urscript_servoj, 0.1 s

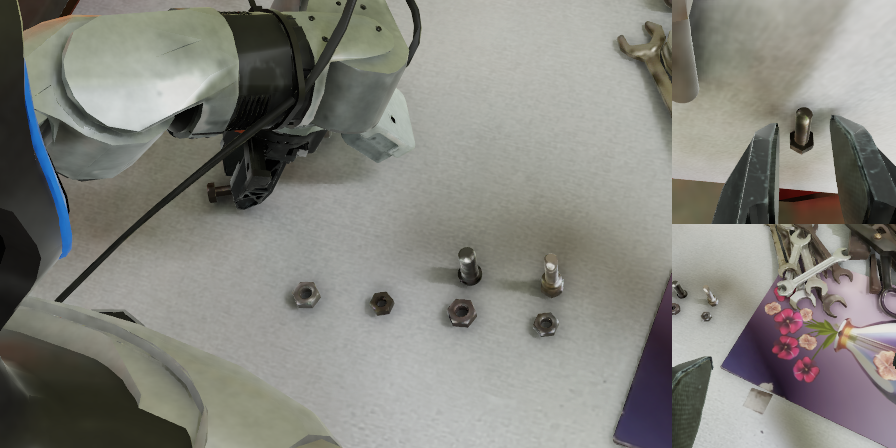R joints 28 -39 -70 -47 35 67 68, 164 -273 193, 74 34 -58, 41 -91 -2, 82. L joints -84 3 -116 58 -25 76 -79, 273 122 14, -27 44 -86, -86 -51 0, 20. Camera -64 -220 701, 40 33 -85, 38 -91 -17
servoj([0.4837, -0.6784, -1.2258, -0.8263, 0.6025, 1.1761, 1.1939]) # right
rq_move(0) # right
servoj([-1.4665, 0.0478, -2.0232, 1.0107, -0.4435, 1.3256, -1.3800]) # left
rq_move(192) # left

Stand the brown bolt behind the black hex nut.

servoj([-1.4530, 0.0410, -2.0247, 1.0284, -0.4382, 1.3164, -1.3696]) # left
rq_move(194) # left
